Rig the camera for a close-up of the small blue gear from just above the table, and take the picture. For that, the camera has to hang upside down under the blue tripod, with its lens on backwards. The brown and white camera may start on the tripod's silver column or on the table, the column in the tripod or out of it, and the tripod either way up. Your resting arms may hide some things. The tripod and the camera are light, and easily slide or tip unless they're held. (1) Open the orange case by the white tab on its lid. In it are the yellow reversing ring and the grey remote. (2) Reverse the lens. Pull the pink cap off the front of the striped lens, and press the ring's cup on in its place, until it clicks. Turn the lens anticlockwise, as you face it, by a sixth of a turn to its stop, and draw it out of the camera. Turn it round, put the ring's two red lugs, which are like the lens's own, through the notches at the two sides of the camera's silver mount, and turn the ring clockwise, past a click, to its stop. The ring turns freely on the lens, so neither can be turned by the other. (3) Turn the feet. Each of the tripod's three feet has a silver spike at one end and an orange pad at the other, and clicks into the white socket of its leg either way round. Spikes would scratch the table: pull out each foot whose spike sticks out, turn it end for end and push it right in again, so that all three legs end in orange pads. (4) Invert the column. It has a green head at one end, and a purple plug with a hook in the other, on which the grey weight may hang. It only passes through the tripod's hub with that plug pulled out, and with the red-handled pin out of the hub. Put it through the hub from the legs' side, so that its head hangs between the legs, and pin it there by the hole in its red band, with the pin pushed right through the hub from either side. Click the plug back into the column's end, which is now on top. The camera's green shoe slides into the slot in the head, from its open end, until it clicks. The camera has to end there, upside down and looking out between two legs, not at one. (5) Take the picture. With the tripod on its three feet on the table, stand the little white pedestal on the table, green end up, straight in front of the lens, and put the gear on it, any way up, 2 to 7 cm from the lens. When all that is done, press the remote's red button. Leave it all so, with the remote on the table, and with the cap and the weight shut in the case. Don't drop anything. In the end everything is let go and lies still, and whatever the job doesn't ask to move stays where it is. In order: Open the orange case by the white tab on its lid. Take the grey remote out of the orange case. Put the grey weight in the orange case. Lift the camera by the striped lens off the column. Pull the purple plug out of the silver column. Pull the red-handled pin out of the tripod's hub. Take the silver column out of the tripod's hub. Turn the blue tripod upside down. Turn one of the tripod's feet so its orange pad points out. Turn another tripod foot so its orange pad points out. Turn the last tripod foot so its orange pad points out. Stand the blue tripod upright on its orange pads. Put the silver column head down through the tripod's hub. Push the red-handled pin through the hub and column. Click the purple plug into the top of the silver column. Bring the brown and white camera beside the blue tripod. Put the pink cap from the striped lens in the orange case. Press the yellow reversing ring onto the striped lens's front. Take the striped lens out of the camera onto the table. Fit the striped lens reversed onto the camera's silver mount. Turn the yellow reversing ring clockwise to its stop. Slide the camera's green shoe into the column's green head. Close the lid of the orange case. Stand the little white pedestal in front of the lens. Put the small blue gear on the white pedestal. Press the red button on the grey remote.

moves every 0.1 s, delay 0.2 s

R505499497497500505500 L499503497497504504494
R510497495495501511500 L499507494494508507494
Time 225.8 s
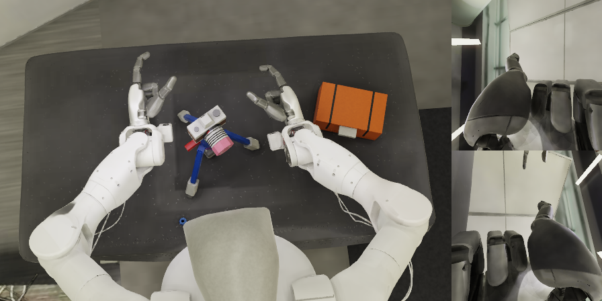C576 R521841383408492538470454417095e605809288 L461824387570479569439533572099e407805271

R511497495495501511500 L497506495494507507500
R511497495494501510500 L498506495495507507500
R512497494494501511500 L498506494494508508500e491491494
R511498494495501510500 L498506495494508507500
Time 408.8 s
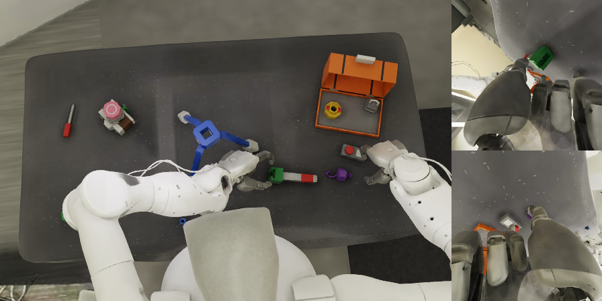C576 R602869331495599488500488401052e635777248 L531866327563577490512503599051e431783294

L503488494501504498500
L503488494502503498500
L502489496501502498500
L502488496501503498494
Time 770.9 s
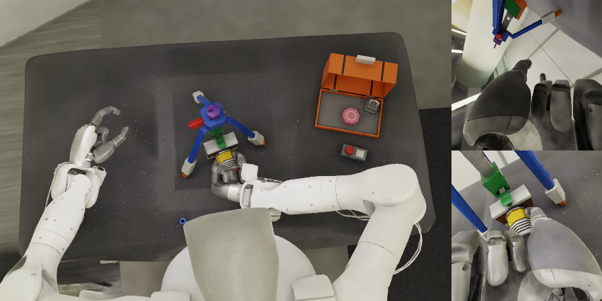C576 R502867339479528594587462531043e597794299 L432843358580527554449485584037e393805243

Re507515491 L509501504502501504500
L511502504502500503500
L513502504502500503500
L513502504502500503500
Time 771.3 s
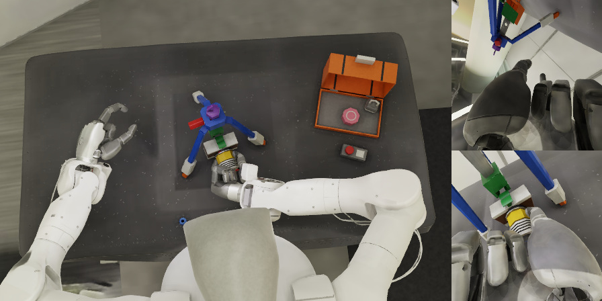C576 R502867339479527594587462531043e599798297 L437843360579530553451479585037e394807245

Re503510494 L513502504502500503500
Re504512493 L513502504502500503500
L513502504502500503500e505508503
L509501503e505508501
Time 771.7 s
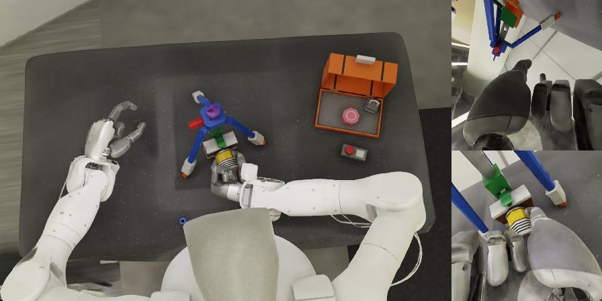C576 R502867339479527594587462531043e600799296 L443844362578532553452475584037e396809247

L509503502501501502500
L511503503502501503500
Re502507496 L513502503502500502500
Re502508495 L513502503502500502500
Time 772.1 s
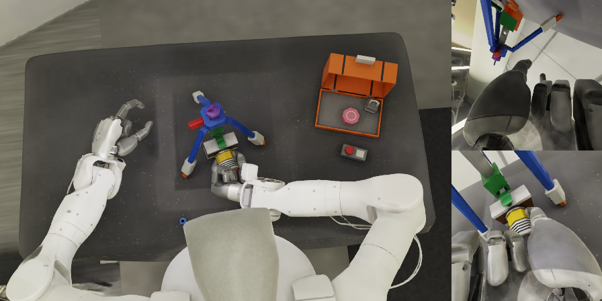C576 R502867339479527594587462531043e600801295 L447845363578533553455472585037e397811248

L513502504502500503500
L513502504502500503500
L513501504502501503500
L512501503
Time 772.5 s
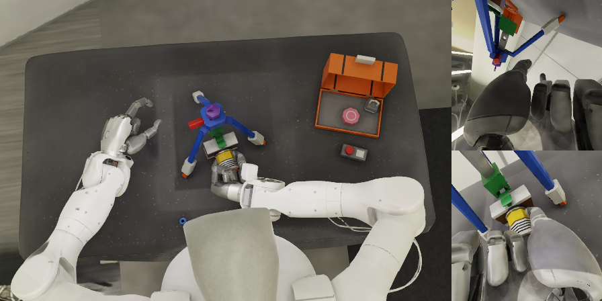C576 R502867339479527594587462531043e601802294 L453846364577535553456468584037e399813251

L512502503502500502500
L512502504502500503500
L512502504502500503500
Re501505497 L513502504502500502500
